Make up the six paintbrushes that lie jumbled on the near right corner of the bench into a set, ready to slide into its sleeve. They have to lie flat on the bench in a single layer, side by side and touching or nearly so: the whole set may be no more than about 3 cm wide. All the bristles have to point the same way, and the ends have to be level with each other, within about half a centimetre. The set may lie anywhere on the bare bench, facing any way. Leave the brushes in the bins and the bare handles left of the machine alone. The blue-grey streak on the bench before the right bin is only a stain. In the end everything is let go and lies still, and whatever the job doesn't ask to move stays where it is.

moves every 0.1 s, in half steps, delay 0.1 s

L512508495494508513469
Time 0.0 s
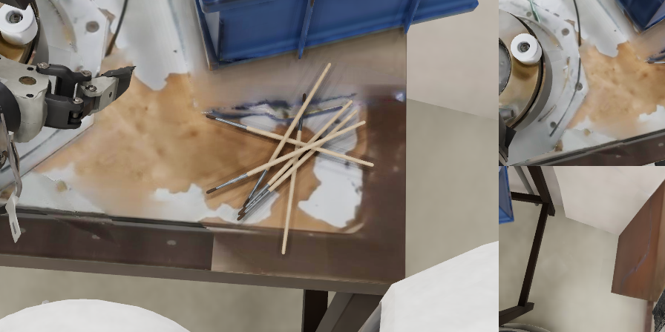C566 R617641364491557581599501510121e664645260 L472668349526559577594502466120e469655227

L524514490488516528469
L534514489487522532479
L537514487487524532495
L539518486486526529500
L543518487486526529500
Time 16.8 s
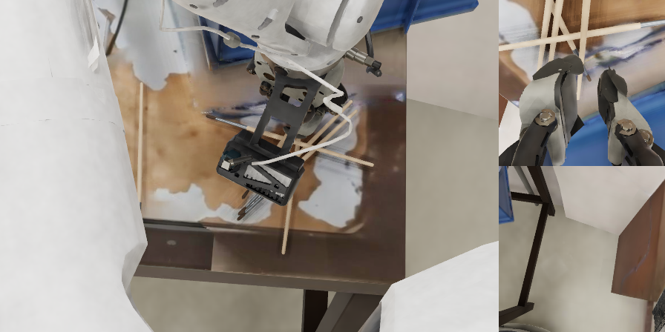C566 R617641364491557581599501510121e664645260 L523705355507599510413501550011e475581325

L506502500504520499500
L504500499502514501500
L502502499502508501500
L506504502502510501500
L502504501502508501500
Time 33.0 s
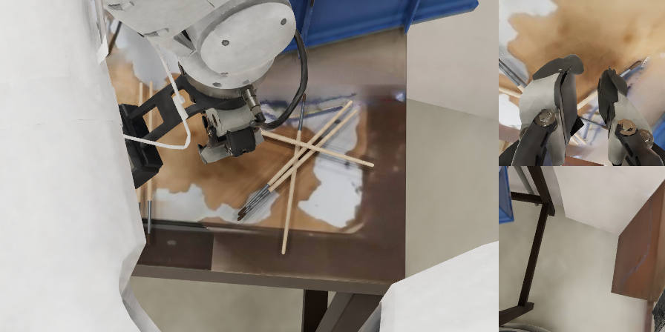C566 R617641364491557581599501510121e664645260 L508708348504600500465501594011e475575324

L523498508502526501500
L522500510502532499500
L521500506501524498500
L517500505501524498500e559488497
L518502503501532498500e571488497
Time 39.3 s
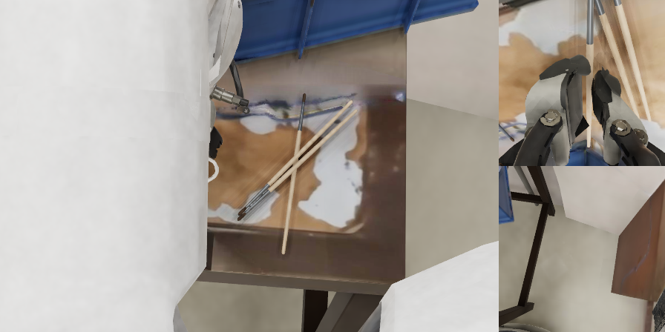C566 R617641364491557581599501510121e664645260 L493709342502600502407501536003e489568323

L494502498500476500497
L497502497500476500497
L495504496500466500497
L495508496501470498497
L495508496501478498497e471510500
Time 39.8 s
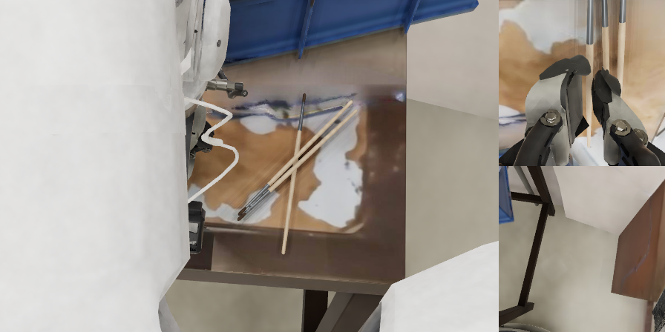C566 R617641364491557581599501510121e664645260 L491710341501600502400501509003e485569324

L497506497500488500497e479506500
hold
L504500501
hold
hold
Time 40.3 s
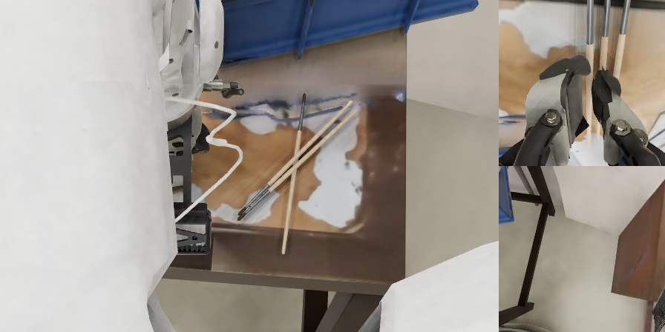C566 R617641364491557581599501510121e664645260 L490711341501600502400501502003e482570324

L502504501500500500509
L502508501
L501510498
L501510498
L501508498
L502504501
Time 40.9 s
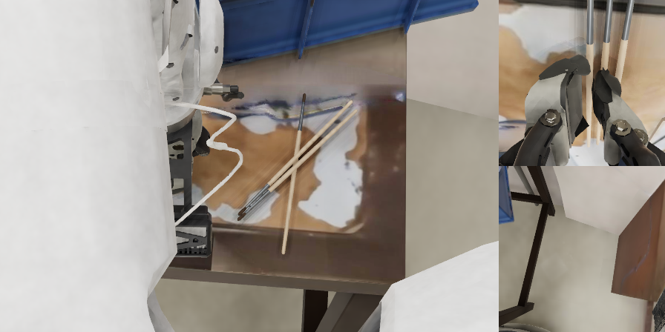C566 R617641364491557581599501510121e664645260 L490713341501600502400501502003e482572324

hold
hold
hold
hold
L501500498501500498514
L501500498501500498507
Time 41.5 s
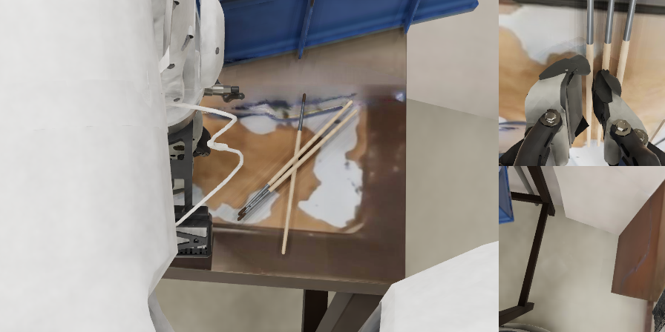C566 R617641364491557581599501510121e664645260 L490713341501600502400501502005e482572324

hold
L498498499
L509488505500504500500
L520480510500506500500
L546480521500514500500
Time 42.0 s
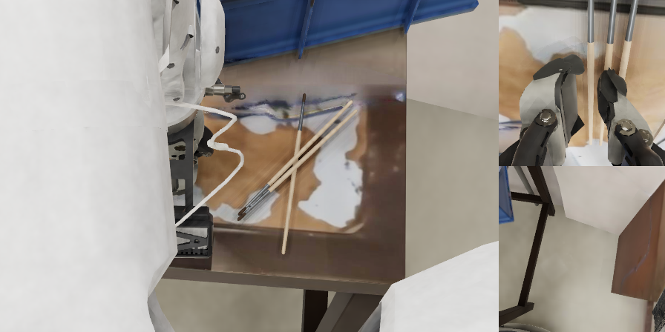C566 R617641364491557581599501510121e664645260 L492711341501600502400501504011e483571324

L564484524500520500500
L554488523502516501500
L552492523500512500500
L562494525500514500500
L573494528501516498500
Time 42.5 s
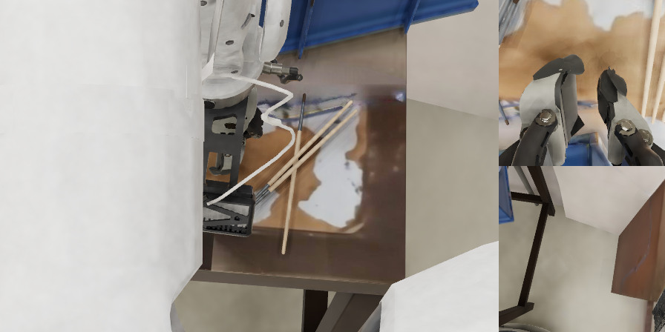C566 R617641364491557581599501510121e664645260 L504709346501600501401501515011e490570324

L574496526500518500500e531514502
L573498528500520500500
L559500520499516498500
L549502518499518498500
L545502517500520500500
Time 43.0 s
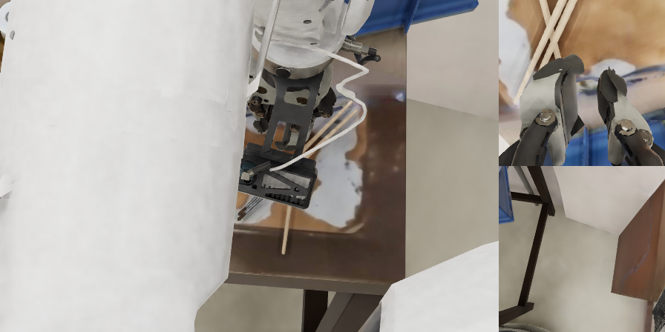C566 R617641364491557581599501510121e664645260 L519708352501600500405501530011e498573325

L536502512500514500500
L528502510500516500500
L526504509498520499500
L521502506498514499500
L517502507500514500500
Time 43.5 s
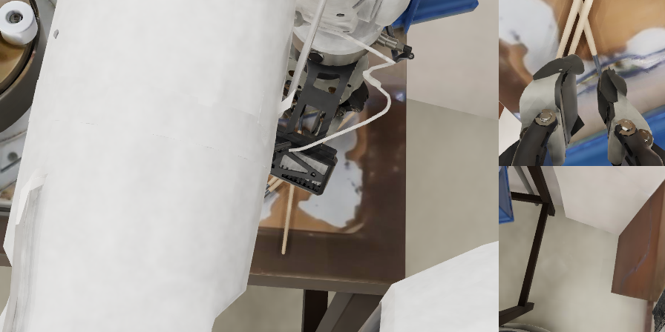C566 R617641364491557581599501510121e664645260 L527708355501600499410501544011e504576324

L517502507500520500500
L514502504500514500500
L510504503499514502500e497510503
L510504503498520501500e497512503
L512502501498512499500
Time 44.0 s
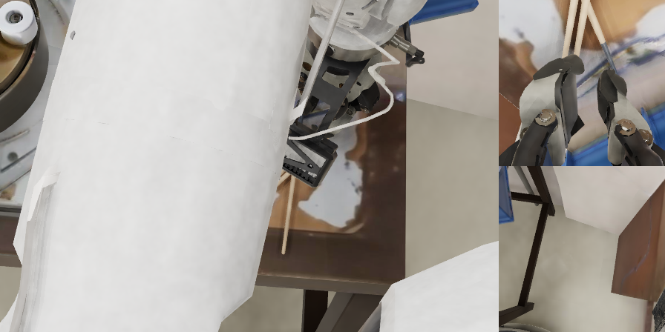C566 R617641364491557581599501510121e664645260 L530709356500600498418501557011e506578324

L510502503500514500500
L512502503500520500500
L510504503498518499500
L507506504499514502500e497514503
L503506503499508502500e493512504
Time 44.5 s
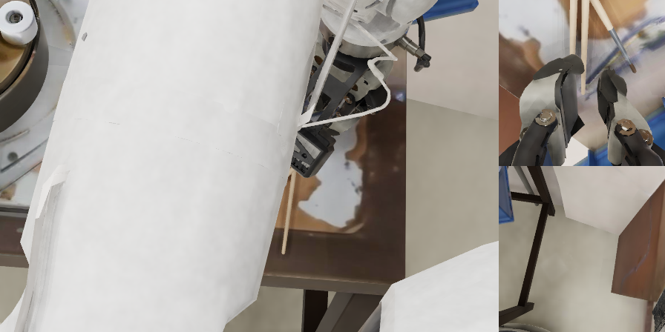C566 R617641364491557581599501510121e664645260 L533709357499600498427501568011e508579324

L507504498
hold
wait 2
L502506501
L502510501
L501512498
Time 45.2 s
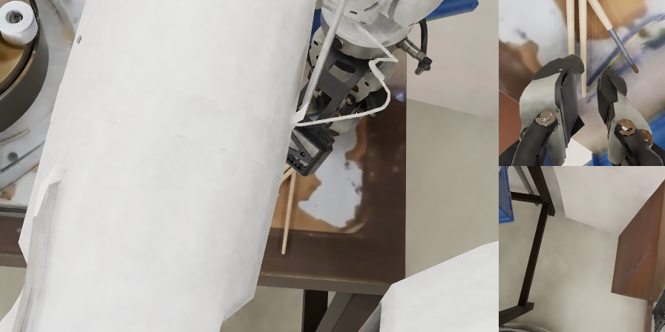C566 R617641364491557581599501510121e664645260 L533711357499600497428501570011e507581325

L501512498
L500512500
L499510502e488512505
L498506501e486510505
hold
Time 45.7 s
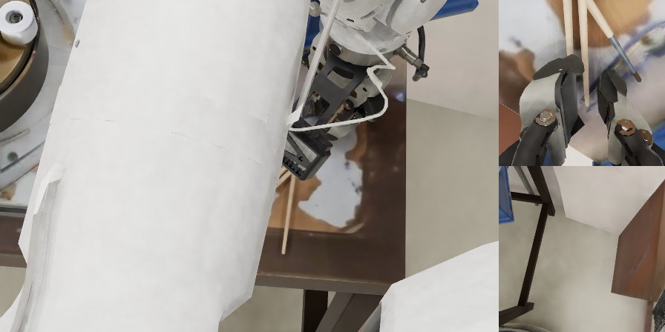C566 R617641364491557581599501510121e664645260 L533713357498600497429501570011e506584325

hold
hold
hold
L500500500500500500489
L500500500500500500489
hold
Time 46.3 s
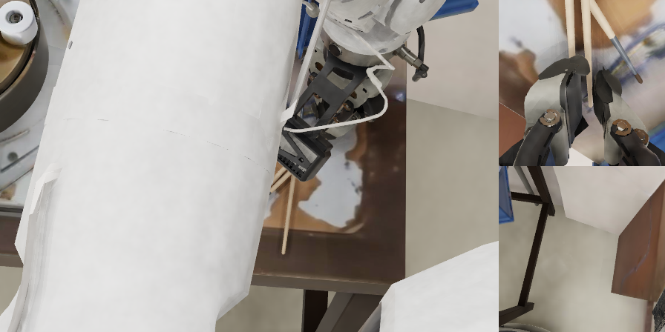C566 R617641364491557581599501510121e664645260 L533713357499600497429501570003e505584326

hold
hold
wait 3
L490490499500496500498
L477478500500492500498
L453476504502486499498
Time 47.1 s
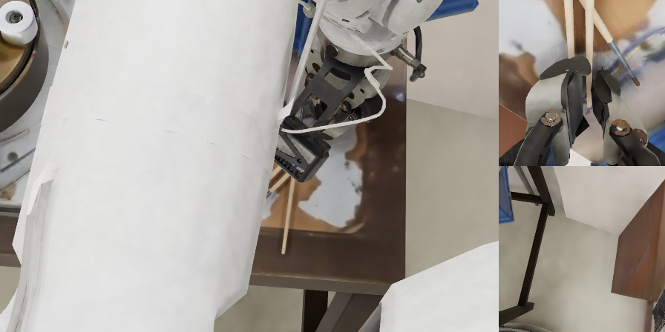C566 R617641364491557581599501510121e664645260 L532712357499600497427501569002e504583326

L436480507502482499498
L435486503500482500498
L437490503500482500498
L431494504502482501498
L424496504502482501498e440490498
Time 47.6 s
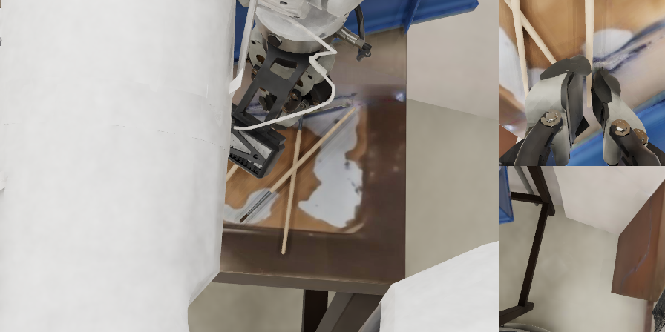C566 R617641364491557581599501510121e664645260 L518709357500600498418501557002e494578326

L427498503502478499498e438494498
L437498503501476498498
L458498501500484500498
L464500503502482501498
L466502501502478499498
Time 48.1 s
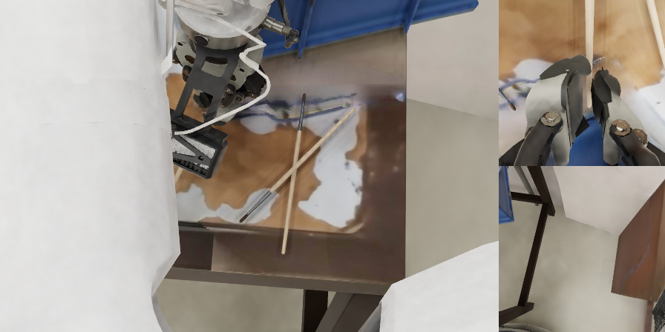C566 R617641364491557581599501510121e664645260 L503709358501600499410501543002e483576325

L471502500500484500498
L477502500500482500498
L479502502502478501498
L483502502502484501498
L488502497501484498498
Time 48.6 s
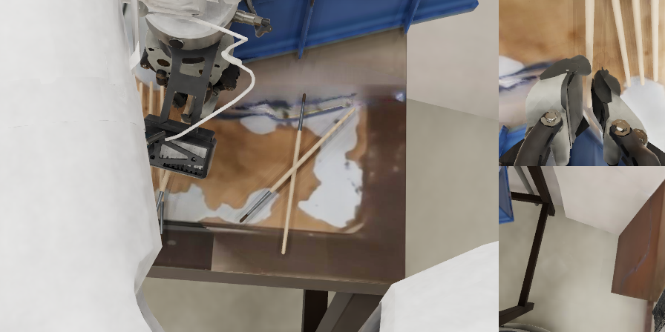C566 R617641364491557581599501510121e664645260 L497709359501600501404501527002e478576325

L488504499501480498498
L492504498500484500498
L494502498500482500498
L493502502502476499498
L494502500502486499498
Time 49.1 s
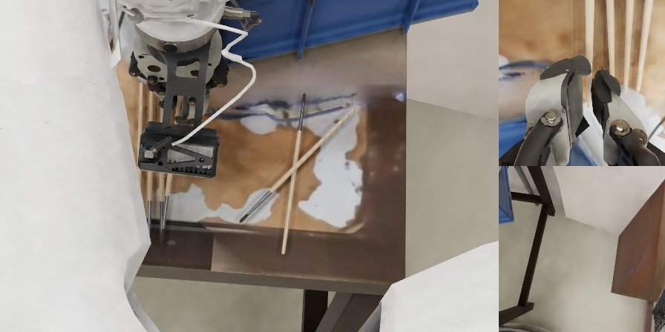C566 R617641364491557581599501510121e664645260 L494710358501600502401501510002e475577324

L497506497500492500498
L494508498500488500498
L496506501500492500498e486508498
hold
hold
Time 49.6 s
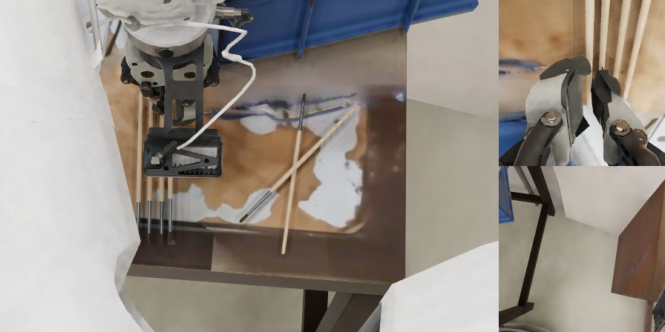C566 R617641364491557581599501510121e664645260 L492711358501600502400501502002e472579324

hold
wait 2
L500504500500500500509
L500510500
L500512500
L500510500
